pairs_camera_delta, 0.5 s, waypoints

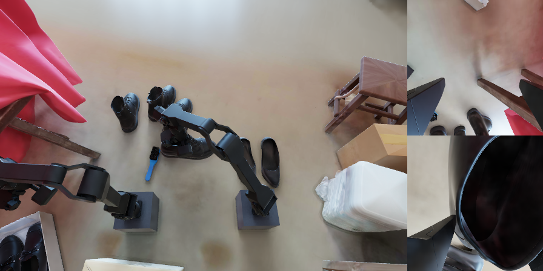R -81 33 1025, 16 43 89, -19 -87 45, 59. L -567 162 766, -18 27 94, -84 -54 0, 86. Camera 1085, 1 -46 -89

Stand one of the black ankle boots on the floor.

R: position x=+0 y=+0 z=-2 rotation rx=+7.5 ry=+21.2 rz=+44.6 grip=-39 | L: position x=+0 y=+0 z=+0
